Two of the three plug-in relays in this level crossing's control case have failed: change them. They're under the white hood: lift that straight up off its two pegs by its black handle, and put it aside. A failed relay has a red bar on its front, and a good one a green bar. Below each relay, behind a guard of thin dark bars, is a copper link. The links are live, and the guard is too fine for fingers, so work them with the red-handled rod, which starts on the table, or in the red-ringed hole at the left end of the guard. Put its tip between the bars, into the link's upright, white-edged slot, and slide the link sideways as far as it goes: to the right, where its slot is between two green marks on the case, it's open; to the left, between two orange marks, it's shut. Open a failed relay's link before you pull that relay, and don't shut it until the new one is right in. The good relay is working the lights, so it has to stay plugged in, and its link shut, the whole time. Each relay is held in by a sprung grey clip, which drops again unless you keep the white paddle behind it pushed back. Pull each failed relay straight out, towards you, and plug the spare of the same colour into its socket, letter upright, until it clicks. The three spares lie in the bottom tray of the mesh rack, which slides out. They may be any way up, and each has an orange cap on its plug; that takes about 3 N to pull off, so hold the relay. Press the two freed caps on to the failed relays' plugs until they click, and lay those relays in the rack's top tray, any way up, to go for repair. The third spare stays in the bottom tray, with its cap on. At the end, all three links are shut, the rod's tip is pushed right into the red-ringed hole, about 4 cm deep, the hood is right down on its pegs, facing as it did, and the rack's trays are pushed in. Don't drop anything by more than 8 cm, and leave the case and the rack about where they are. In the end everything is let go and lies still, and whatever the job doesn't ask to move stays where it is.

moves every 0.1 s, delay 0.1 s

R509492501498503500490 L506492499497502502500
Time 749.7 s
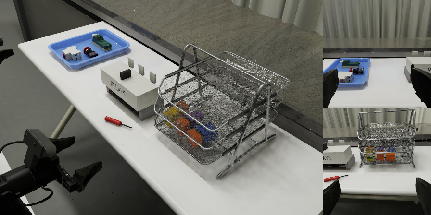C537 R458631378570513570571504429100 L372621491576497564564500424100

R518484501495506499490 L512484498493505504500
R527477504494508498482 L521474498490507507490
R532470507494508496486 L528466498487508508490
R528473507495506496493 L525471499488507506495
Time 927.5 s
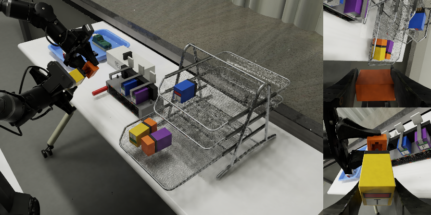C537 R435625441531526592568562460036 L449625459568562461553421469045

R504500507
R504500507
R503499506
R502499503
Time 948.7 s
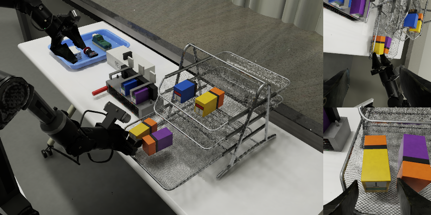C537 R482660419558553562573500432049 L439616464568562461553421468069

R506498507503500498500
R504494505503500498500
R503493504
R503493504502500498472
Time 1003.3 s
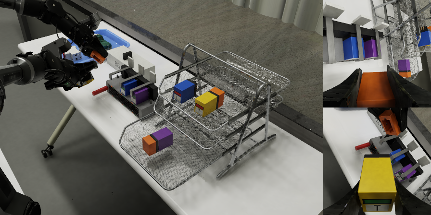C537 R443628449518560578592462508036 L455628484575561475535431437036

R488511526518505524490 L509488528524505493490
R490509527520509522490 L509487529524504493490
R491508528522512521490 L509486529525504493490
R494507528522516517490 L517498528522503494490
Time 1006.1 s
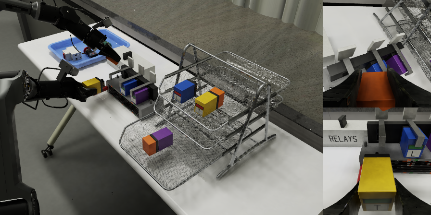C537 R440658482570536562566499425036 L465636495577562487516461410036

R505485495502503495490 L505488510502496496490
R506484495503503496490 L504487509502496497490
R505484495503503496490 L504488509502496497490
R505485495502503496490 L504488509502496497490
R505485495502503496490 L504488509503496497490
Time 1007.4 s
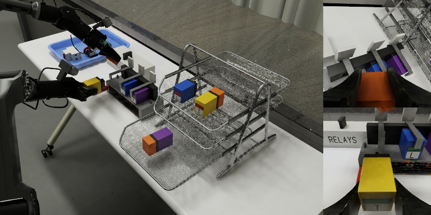C537 R440657482571535561566498425036 L465636495577562487516460410036

R504487495502502497490 L504487509503496496490
R504487495503502497490 L504487509503497496490
R504487495503503497490 L504488509503497497490
R504487495502503497490 L504488509503496497490
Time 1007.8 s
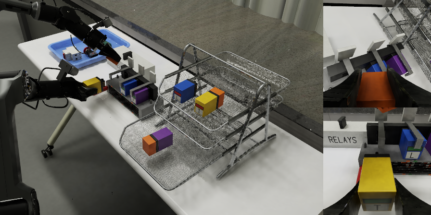C537 R440657482571535561566498425036 L465636495577562487516460410036

R504487495502503497490 L504488509502496497490
R504487495502503497490 L504487509502496496490
R504487495502503497490 L504487510502496496490
R504487495503503497490 L504488510503496497490
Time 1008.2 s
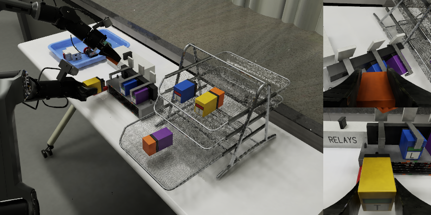C537 R441657482571535561566498425036 L465636495577562487516460410035

R503489496502502498490 L504488509503496497490
R502489497 L504488509502496497490
R501490497 L504488510503496496490
R501490497 L504487510503496496490
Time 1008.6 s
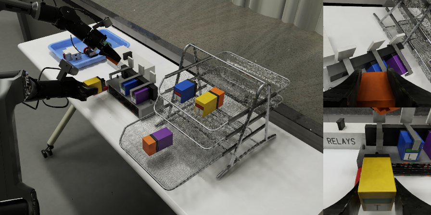C537 R441657481572534561565498424036 L465636495577562487517460410036

R501490497 L504487510503496497490
R501490497 L504488509502496497490
R501490497 L504488510502496496490
R502491497 L504487509503496496490
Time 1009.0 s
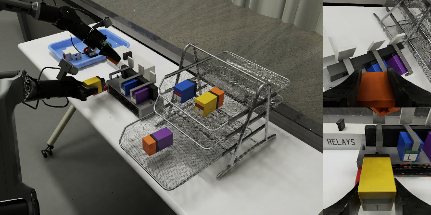C537 R441656481572534561565498424036 L465636495577562487517460410036

R502495497 L504487509503497496490
R501499498 L504488509502496497490
R500501498 L504488509502496497490
R500502498 L504488509502496497490
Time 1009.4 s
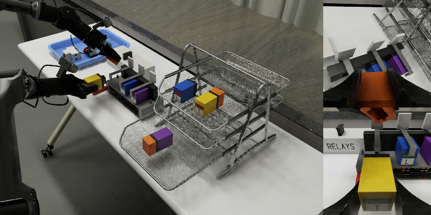C537 R442654481573532561564499423036 L465636495577562487516461410035

R500502498 L504488509502496497490
R500502498 L511493513503496496490
R500502498 L518499516503496496490
R503504501 L522501519504495496490
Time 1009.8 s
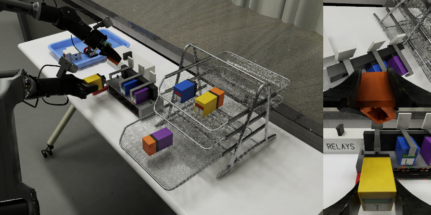C537 R442654481573532560564499423036 L466637495577562487517460410036

R506506503 L522499519504495495490
R506506505500501500490 L519494518503495495490
R507507506 L517490517503496495490
R507507507 L515487517503496495490
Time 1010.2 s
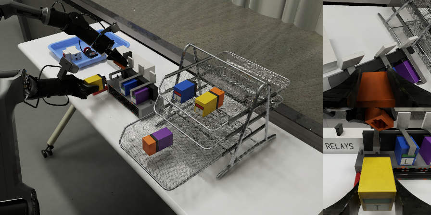C537 R443654481573532560564498423036 L471642498577562488517461410036

R507506507 L513486516503496495490
R505506506 L510485515503496495490
R503504506 L510485516503496496490
R501504505 L511485517503496496490
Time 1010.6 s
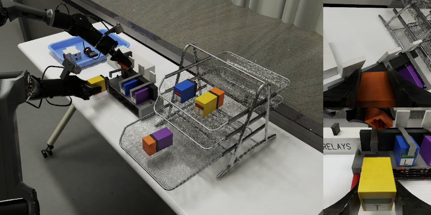C537 R445656482574532559563498422036 L473644499578562488517461410035

R500503505 L511485518503495496490
R500503505 L509486517503495496490
R500503505 L507486516503495496490
R500503505 L505486516504495496490
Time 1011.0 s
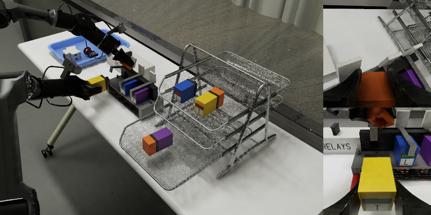C537 R445656482574532559563498422036 L476643499578561487516460410035

R500503504 L504486516504495496490
R499502502 L504486516504495496490
L504486516504495496490
L504487516504495496490
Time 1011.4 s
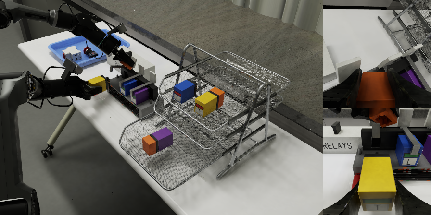C537 R445657483573532560563498423036 L476643499578561487516460410035

L504486516504495496490
L503487515504495496490
L503487515504495496490
L503487515504495496490
L503487515504495496490
L503488515504495496490
L503487515504495496490
L503487515504495496490
L503487515503495496490
L503487515503495496490
L503487515504495496490
L503487515504495496490
L503487515503495496490
L503487515503495496490
L503487515504495496490
L503487515504495496490
L503487515503495496490
L503487515503495496490
L503487515504495496490
L503487517504495496490
L503486519504494496490
L503486519504494496490
L503486519504494496490
L503486519504494496490
L503486519504494496490
L503486518504494496490
L503486518504494496490
L502488516503495497490
L501490513502496497490
